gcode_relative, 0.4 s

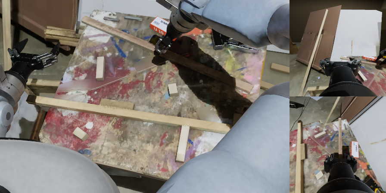R 593 -121 48, 20 40 -90, 89 -46 -1, 56. L 546 220 153, 95 -12 -28, -14 -99 -2, 103. Camera -6 -206 850, 46 13 -88, 7 -99 -12

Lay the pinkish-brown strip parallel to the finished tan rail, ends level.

T1 G91 G1 X2.3 Y1.1 Z-2.3 A-0.1 B0.1 C0.1 S55.4
